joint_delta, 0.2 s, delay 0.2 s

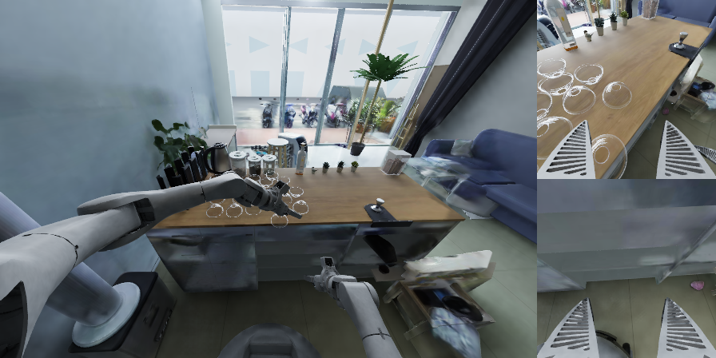R joints -68 1 0 -102 0 -54 -1, 436 -232 -193, 50 -1 -87, -2 -100 0, 119. L joints -8 37 74 -99 -76 43 16, 618 -84 101, 48 -52 -70, -73 -68 1, 119. Base. Camera 50 23 657, 84 1 -55, 2 -100 1

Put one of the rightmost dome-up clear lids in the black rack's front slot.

B519493498
